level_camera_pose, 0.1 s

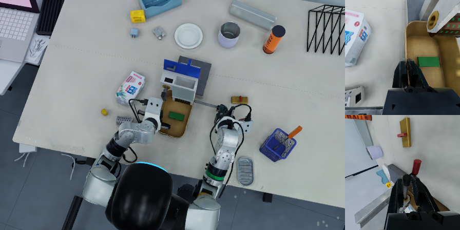R 164 1054 335, 1 66 75, -19 74 -65, 16. L -49 1096 340, 25 71 66, 96 -8 -27, 3. Camera 1130, 0 96 28, 100 0 0
R541764334501566575481574435016 L488774335525571566596492473003

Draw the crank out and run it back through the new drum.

R542764333503566575482574435010 L488774335525572565596492473001
